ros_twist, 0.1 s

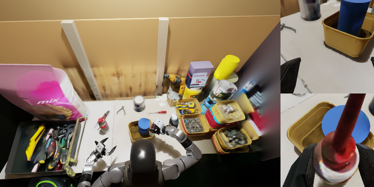R 281 -65 198, 40 72 -57, 86 -51 -5, 42. L 184 222 155, 74 -61 -26, -63 -77 1, 82. Camera -86 24 1065, 62 0 -78, 1 -100 1

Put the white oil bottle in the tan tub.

right_twist: {linear: {x: -0.015, y: -0.001, z: -0.027}, angular: {x: 0.01, y: 0.04, z: 0.02}}
right_gripper: {position: 0.030}
left_twist: {linear: {x: 0.000, y: 0.000, z: 0.000}, angular: {x: 0.00, y: 0.00, z: 0.00}}
left_gripper: {position: 0.082}
